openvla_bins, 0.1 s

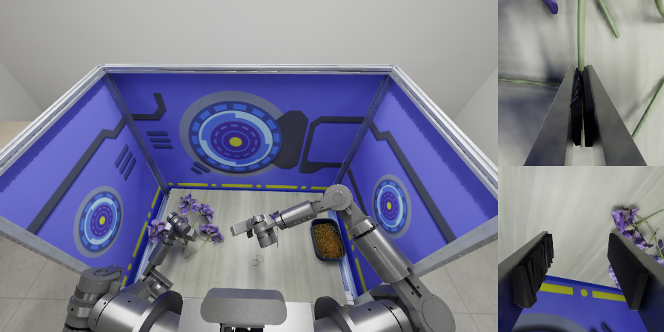R -28 332 1146, -21 39 90, -91 26 -33, 41. L -375 450 1308, 2 64 77, 97 18 -18, 2. Camera 1312, -2 -67 -75

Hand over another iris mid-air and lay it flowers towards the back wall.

128 128 128 128 128 128 107 128 129 128 128 128 128 0
